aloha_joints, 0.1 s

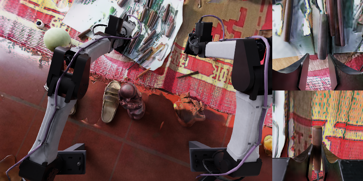R joints 3 154 89 6 7 15, 518 -288 72, 53 -10 -84, -23 -97 -3, 15. L joints -21 170 125 -13 5 16, 549 83 59, 45 -26 -85, -61 -79 -7, 38. Camera 177 12 835, 15 -1 -99, -2 -100 1
[-0.366, 2.972, 2.177, -0.232, 0.085, 0.282, 0.43, 0.047, 2.686, 1.560, 0.110, 0.126, 0.257, 0.18]

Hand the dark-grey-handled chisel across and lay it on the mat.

[-0.364, 3.033, 2.251, -0.262, 0.104, 0.301, 0.44, -0.018, 2.684, 1.554, 0.178, 0.001, -0.011, 0.00]
